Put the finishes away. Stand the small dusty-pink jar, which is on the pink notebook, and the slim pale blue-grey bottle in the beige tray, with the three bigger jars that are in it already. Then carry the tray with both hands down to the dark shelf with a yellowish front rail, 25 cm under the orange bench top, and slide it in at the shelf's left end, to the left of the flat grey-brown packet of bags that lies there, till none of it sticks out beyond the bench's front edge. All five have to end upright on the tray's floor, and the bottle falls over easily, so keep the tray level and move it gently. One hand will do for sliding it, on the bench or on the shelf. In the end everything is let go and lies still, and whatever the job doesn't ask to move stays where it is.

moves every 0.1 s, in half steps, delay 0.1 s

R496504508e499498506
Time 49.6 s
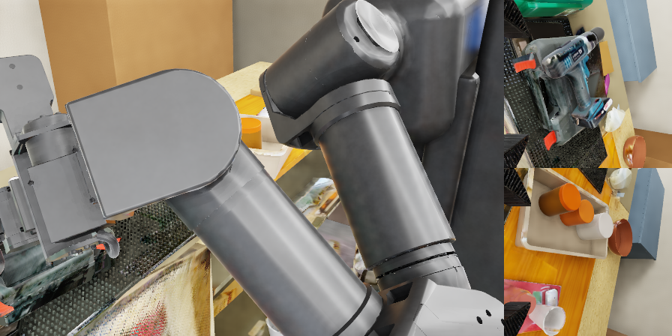C527 R549577560419558514517500599106e628587498 L434579369449559563579503561105e534578321

R489514528499496498500e498492521
R475528553496492495500e496484545
R463544575497490492500e492478563
R457560584496488488500e488472568
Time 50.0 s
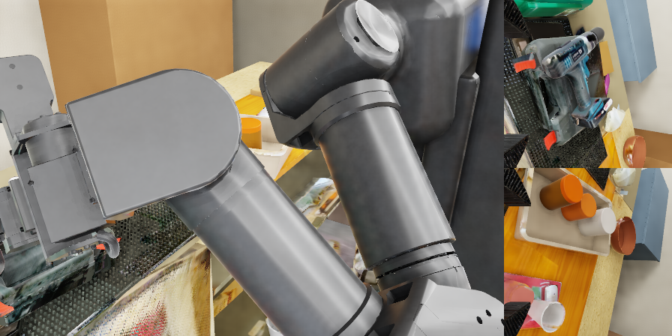C527 R546581568420560511514500599106e627585504 L434579369449559563579503561105e534578321

R460574587495488486500e488466571
R465582583497492482500e487464567
R476580572497494482500e487466557
R484566556498496484500e488472544
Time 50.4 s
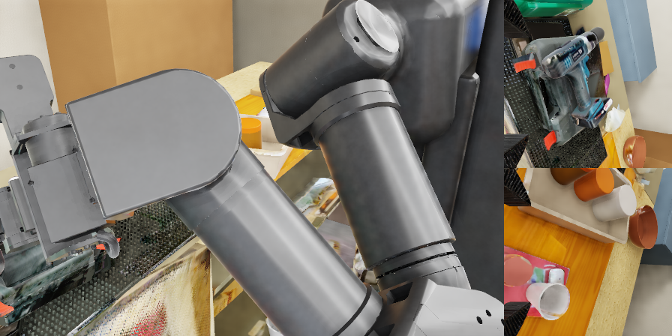C527 R538595585427568505507500600106e625579516 L434579369449559563579503561105e534578321

R495542536500498490500e492482526
R498516514e496492511
R501504504
hold
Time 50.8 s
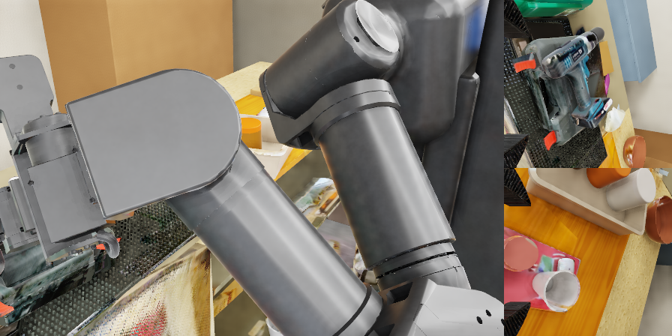C527 R537602591431572504505500600106e624576521 L434579369449559563579503561105e534578321

hold
hold
R496512501500500500480
R493522500500500500480
R493528498500500500465
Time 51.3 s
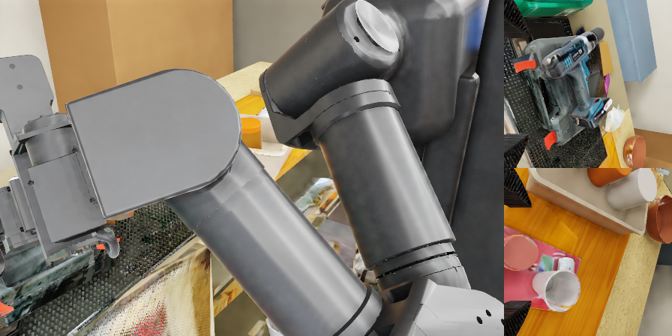C527 R537604591431572504505500600099e624576521 L434579369449559563579503561105e534578321

R493530498500500500474
R492530499498500501485
R494522499498500501495
R494520499
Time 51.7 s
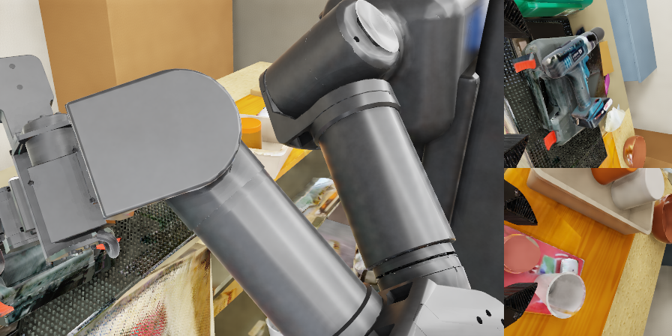C527 R536609591431572504505500600069e623578520 L434579369449559563579503561105e534578321

R493524500
R490530500
R493522500
R493522500
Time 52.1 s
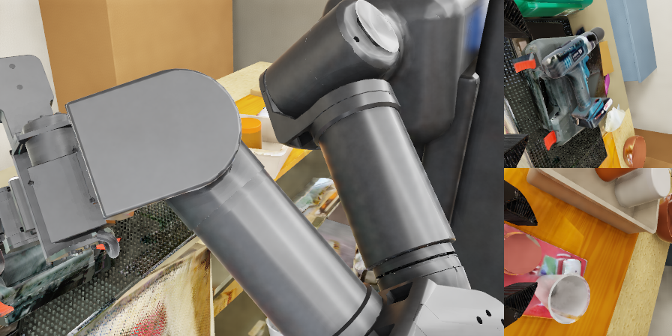C527 R534614591431572504505500600069e622579519 L434579369449559563579503561105e534578321

R493524500
R494518499500500500460
R497506500500500500460
R498498501500500500460
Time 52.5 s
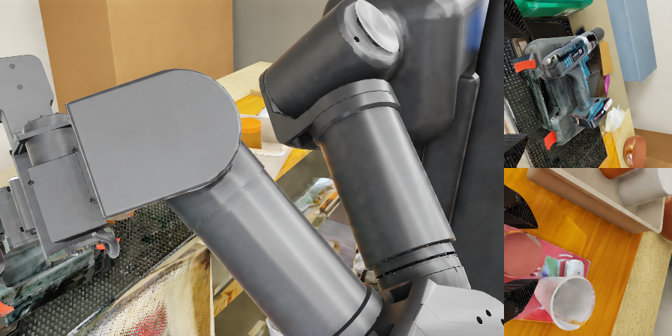C527 R533618591431572504505500600057e622580519 L434579369449559563579503561105e534578321

R500500500500500500460
R500500500500500500460
R500500500500500500460
R500492500
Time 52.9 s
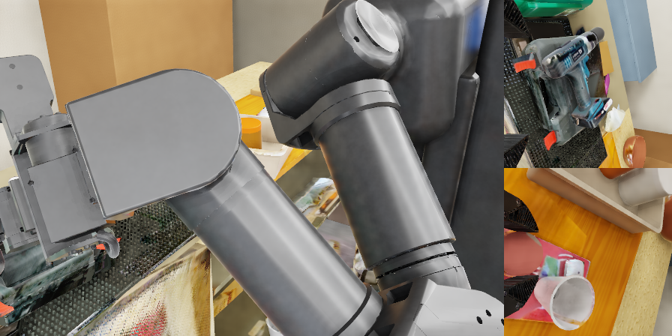C527 R533618591431572504505500600052e622580519 L434579369449559563579503561105e534578321

R500484500
R498472501
R500464503
R500462503
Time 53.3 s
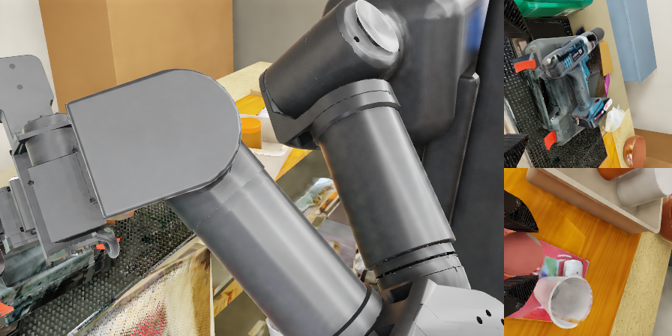C527 R533615591431572503505501600052e622580520 L434579369449559563579503561105e534578321

R498464501
R498464501
R498464501
R497462502
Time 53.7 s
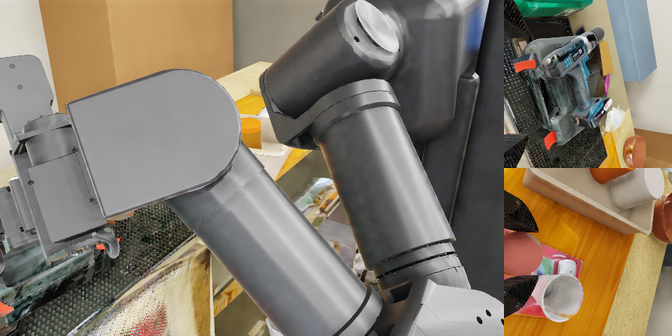C527 R534609591431572503505501600052e622578521 L434579369449559563579503561105e534578321

R498464501
R498462501
R498464501
R498464501
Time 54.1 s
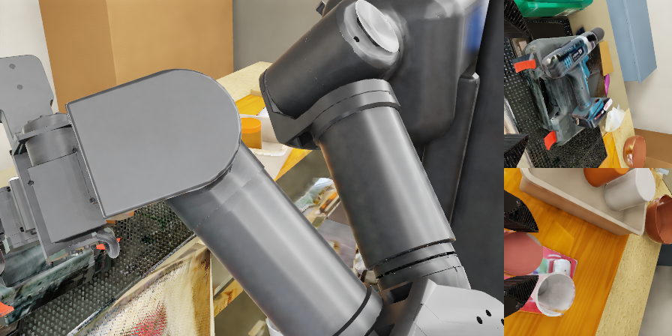C527 R533603591431572503505501600052e622576523 L434579369449559563579503561105e534578321

R498464501
R498464501
R498462501
R498468501
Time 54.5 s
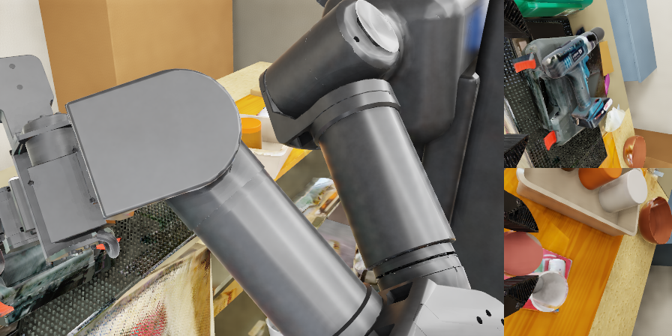C527 R533597591431572503505501600052e622573525 L434579369449559563579503561105e534578321

R498472501
R498482501
R498488501
R500494500
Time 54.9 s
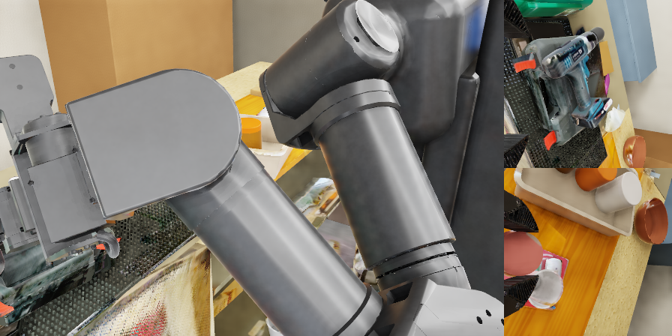C527 R533594591431572503505500600052e622572527 L434579369449559563579503561105e534578321

R500496500
R500496500
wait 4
R492500496e497502502
R472502486498492501490e488504507
R445506469498480504490e475508513
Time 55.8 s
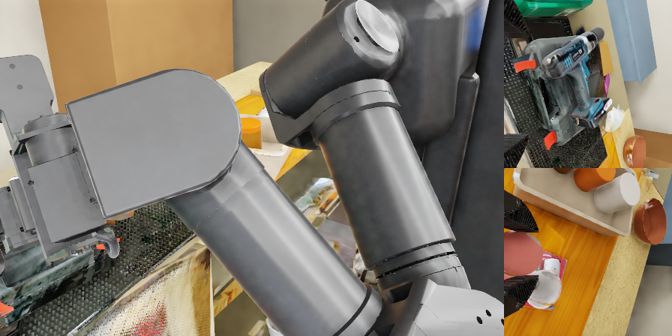C527 R532593590431572503504500600052e621572527 L434579369449559563579503561105e534578321

R424508454496472505490e463510520
R409510441496466505490e453510524
R399506430496460505490e445506530
R397502422498454504490e439502532
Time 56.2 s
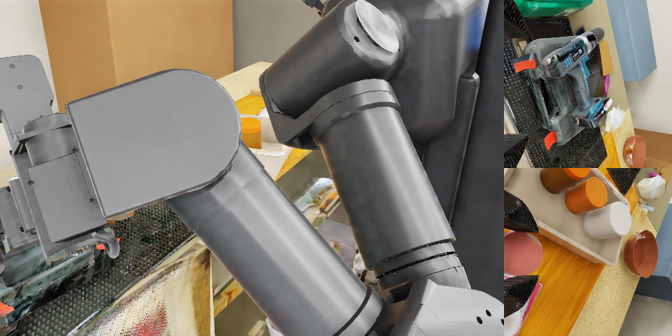C527 R517594580429569486483502599052e614574531 L434579369449559563579503561105e534578321

R404500417500452503490e438498534
R414498417503454500490e438494531
R426498420503456498490e440490530
R438498429505458496490e446486528
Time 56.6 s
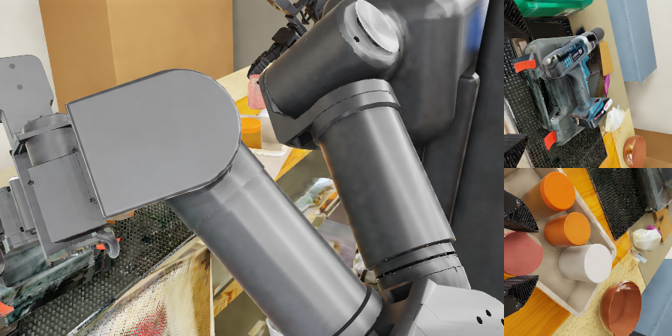C527 R499594563437569464452502588052e602573537 L434579369449559563579503561105e534578321

R452500441505464496490e453484524
R464500452505472496490e463484517
R478502464505478496490e474488512
R487502480503486498490e483492507
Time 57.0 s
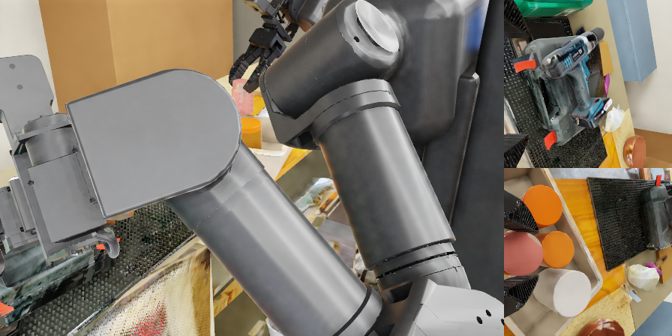C527 R490594551449571452432500574052e594571541 L434579369449559563579503561105e534578321

R495502494e492496503
hold
hold
hold
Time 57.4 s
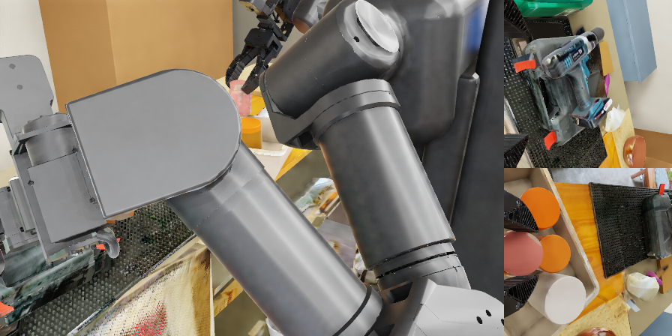C527 R489594550451572451429500571052e592570542 L434579369449559563579503561105e534578321

hold
R500512500
R500524500
R500528500
R500530500e513494500
R500532500e514492502
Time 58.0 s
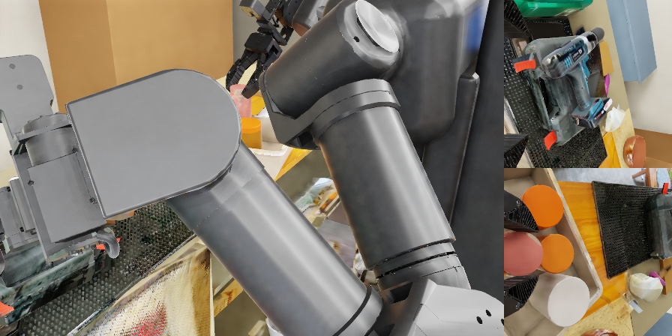C527 R488598549451572451429500571052e593571542 L434579369449559563579503561105e534578321

R504536502
R502534499
R502532499
R500532497
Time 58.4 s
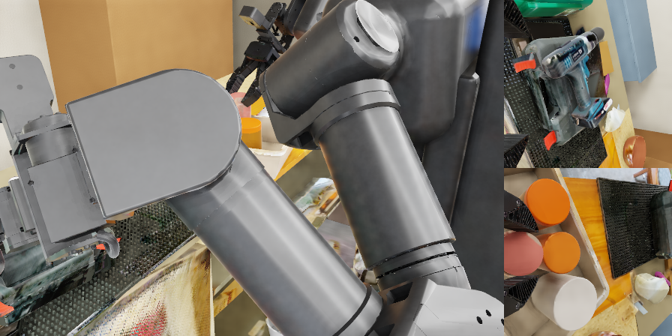C527 R489603550451572451429500571052e594570541 L434579369449559563579503561105e534578321

R502532499
R500528497
R502522499
R499520498
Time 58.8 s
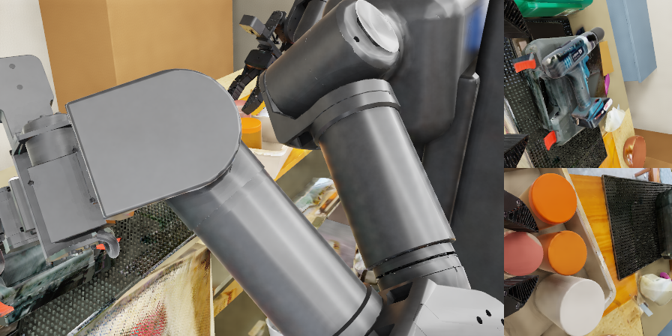C527 R489608550451572451429500571052e594572540 L434579369449559563579503561105e534578321

R500520500
R500520497e504500499
R502520499
R503518500
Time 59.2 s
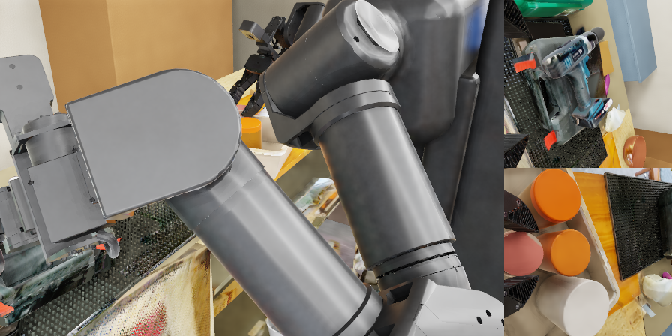C527 R489611550451572451429500571052e594573540 L434579369449559563579503561105e534578321

R500516500
R499516498
R500514497
R502512499
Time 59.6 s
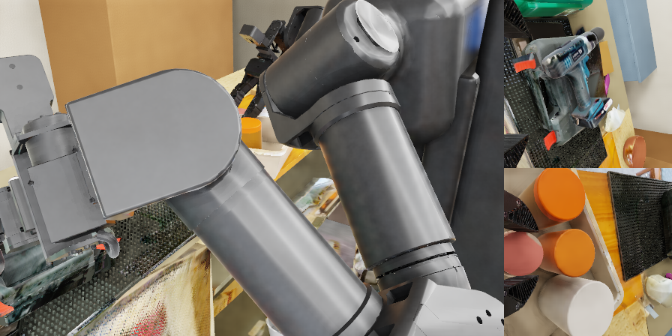C527 R489614550451572451429500571052e595573540 L434579369449559563579503561105e534578321

R500510500
R500510500
R499510498
R499510498
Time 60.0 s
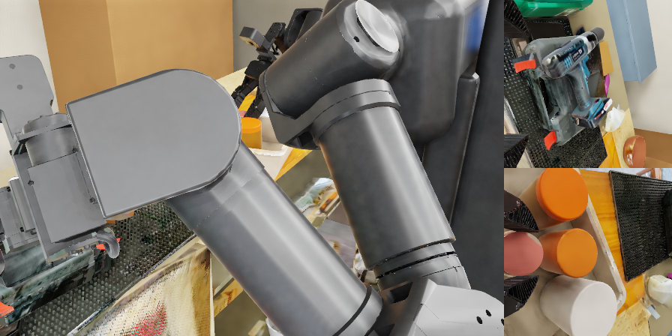C527 R489615550451572451429500571052e595573539 L434579369449559563579503561105e534578321

R500510497
R502510499
R500510500
R500508500
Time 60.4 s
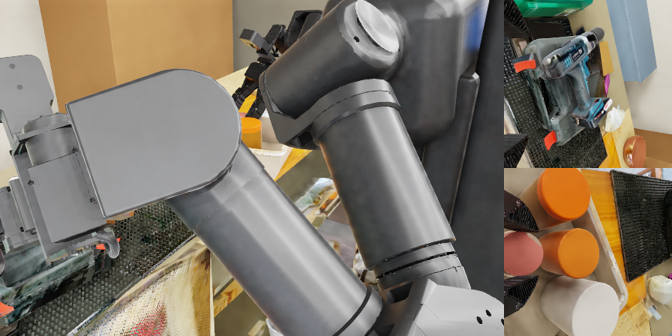C527 R489616550451572451429500571052e595574539 L434579369449559563579503561105e534578321

R499508498
R499508498
R500508500
R502508499
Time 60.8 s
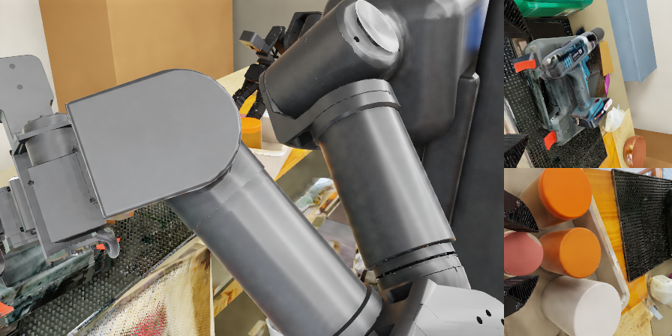C527 R489617550451572451429500571052e594574539 L434579369449559563579503561105e534578321

R502508499
R499510498
R499506498
R499504498
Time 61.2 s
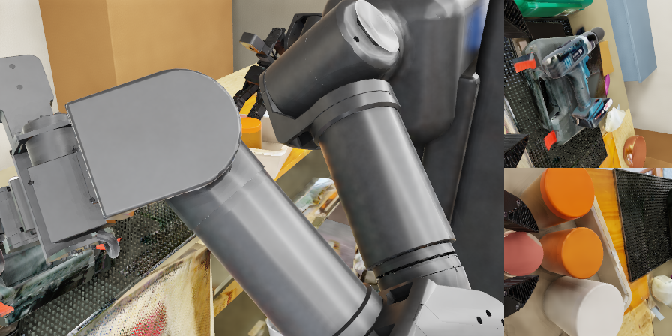C527 R489618550451572451429500571052e595574539 L434579369449559563579503561105e534578321

hold
hold
hold
R500502500500500500516
R500502500500500500516
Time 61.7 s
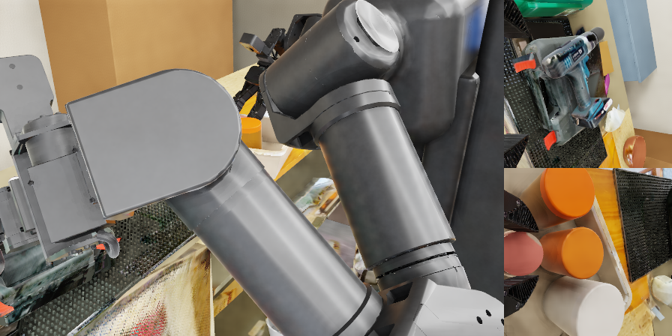C527 R489619550451572451429500571052e594575539 L434579369449559563579503561105e534578321

R500502500500500500514
R500502500500500500506
hold
hold
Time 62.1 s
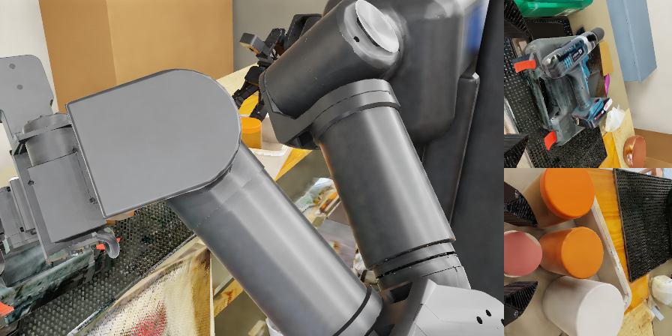C527 R489619550451572451429500571066e594575539 L434579369449559563579503561105e534578321

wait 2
R500490500
R500482500
R500472500
R501466502
R500464503
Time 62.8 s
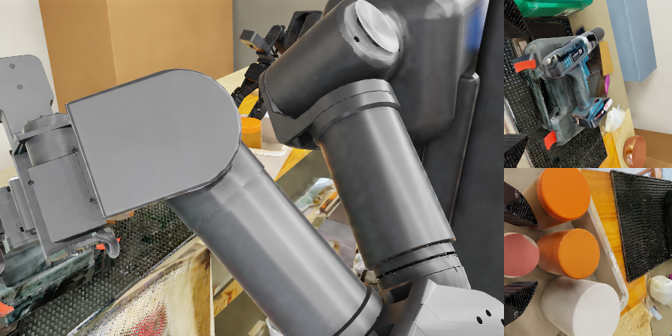C527 R489615549451572451429501571066e595573539 L434579369449559563579503561105e534578321

R500464503
R500466503
R502468506
R506468508
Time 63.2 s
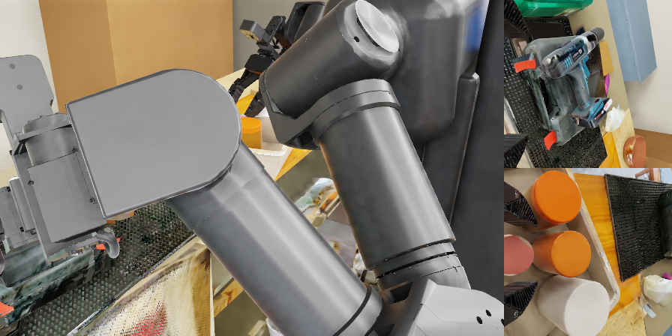C527 R489610550451572451429501571066e595572540 L434579369449559563579503561105e534578321

R507466510
R507466510
R506470508
R506474508
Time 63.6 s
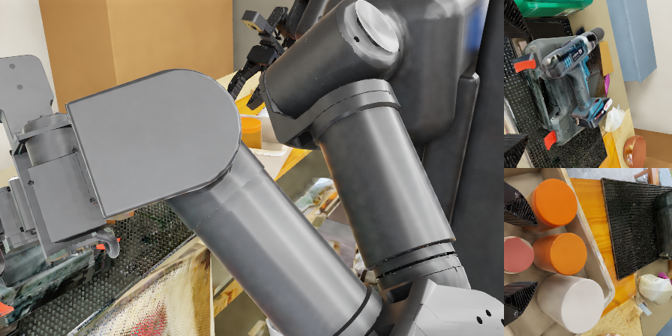C527 R491605551451572451429501571066e595570542 L434579369449559563579503561105e534578321

R506474508
R505482506
R502490503e506488505
R500494500e505490504
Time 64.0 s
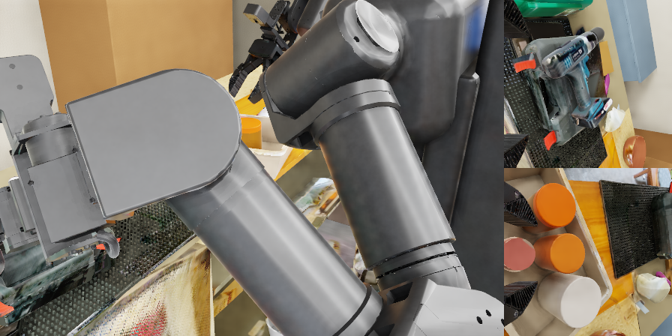C527 R492601552451572451429500571066e596568542 L434579369449559563579503561105e534578321

hold
hold
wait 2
R498496507500504503500e504500499
R492492523498514507500e508502497
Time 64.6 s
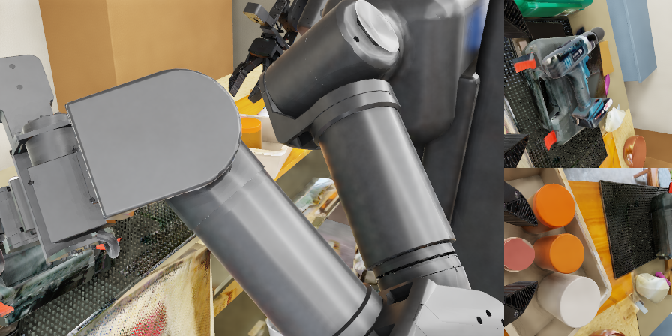C527 R491601552451572451429500571066e597567543 L434579369449559563579503561105e534578321

R489484546496528511500e515506494
R488478571493540515500e520508490
R494472596493550518500e526510488
R510472622493560518500e533510483
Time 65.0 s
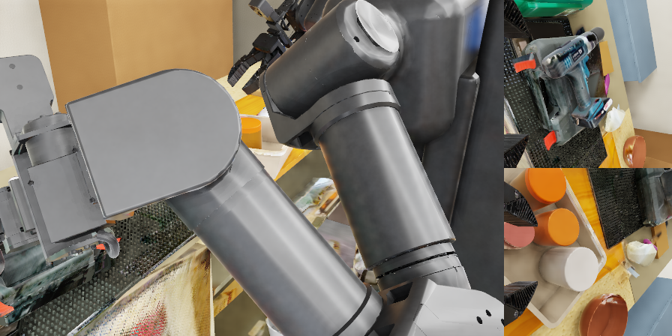C527 R488596564435565462447496585066e600568541 L434579369449559563579503561105e534578321

R534472644493568518500e540508480
R562476658492572516500e543508478
R592482666494576512500e547506476
R620488663493578508500e548502474
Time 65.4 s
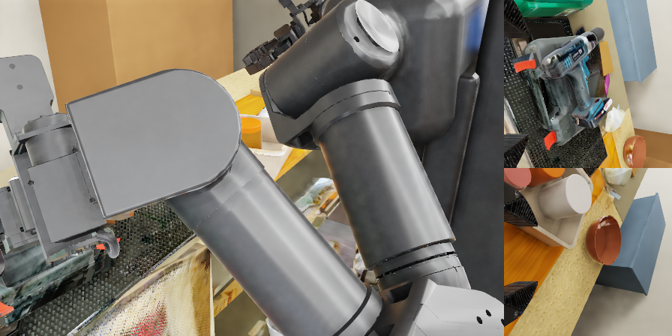C527 R496590594416555497494497600066e607569538 L434579369449559563579503561105e534578321

R644492652494574505500e549498476
R663494636496570501500e548496474
R672498615495566496500e547494476
R668498590495560496500e542490476
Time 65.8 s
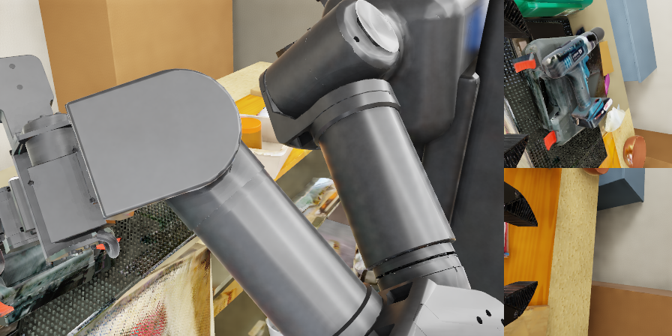C527 R525588623424553538545501589066e616569533 L434579369449559563579503561105e534578321

R655498569496550495500e538490477
R634500547498540494500e531492482
R603498531498530494500e524492485
R561500515498518497500e514494492
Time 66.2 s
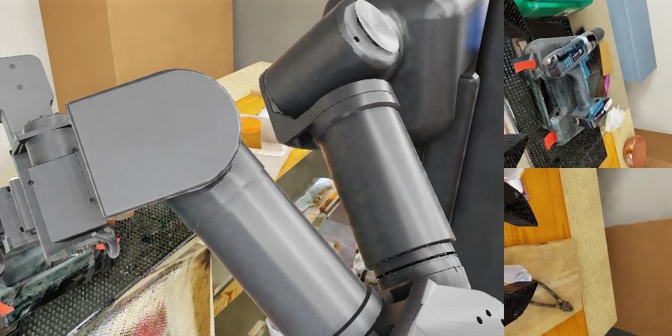C527 R553588636443557559572500569066e623567529 L434579369449559563579503561105e534578321

R525500507499506498500e506498495
R508502501
R503502500
hold
